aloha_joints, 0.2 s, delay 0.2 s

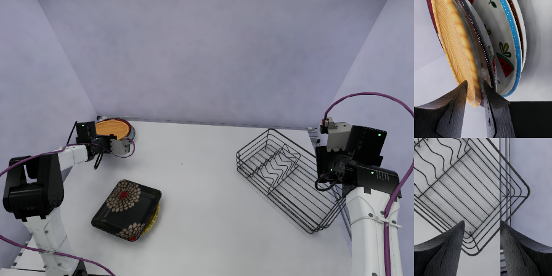R joints -17 71 78 -49 -2 -21, 312 -409 265, 72 -19 -67, -3 -97 25, 44. L joints 11 118 77 2 8 99, 548 432 73, 78 2 -63, -63 1 -78, 20. Camera -71 -63 800, 68 3 -74, 6 -100 1
[0.189, 2.059, 1.339, 0.034, 0.138, 1.720, 0.22, -0.296, 1.239, 1.357, -0.855, -0.026, -0.368, 0.48]

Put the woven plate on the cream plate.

[0.146, 1.817, 1.162, -0.012, 0.146, 1.530, 0.23, -0.459, 1.821, 1.733, -1.004, -0.199, -1.119, 0.33]
